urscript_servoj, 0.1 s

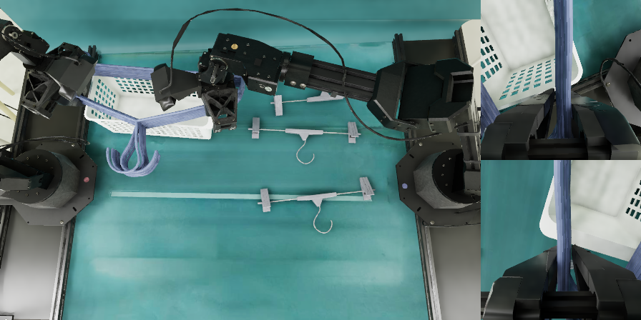R joints -16 37 -36 5 81 -31, 139 68 152, -5 15 -99, 97 24 -1, 4. L joints 68 -28 46 -11 75 94, 161 364 160, -11 -15 -98, -92 39 4, 4. Camera -144 5 799, 26 1 -97, 0 -100 -1
servoj([-0.2773, 0.6481, -0.6303, 0.0885, 1.4176, -0.5394]) # right
rq_move(235) # right
servoj([1.1946, -0.4901, 0.8007, -0.1870, 1.3105, 1.6393]) # left
rq_move(236) # left

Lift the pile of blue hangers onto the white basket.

servoj([-0.2885, 0.6360, -0.6422, 0.0900, 1.4230, -0.5475]) # right
rq_move(255) # right
servoj([1.2139, -0.4926, 0.7765, -0.1812, 1.3101, 1.6487]) # left
rq_move(255) # left
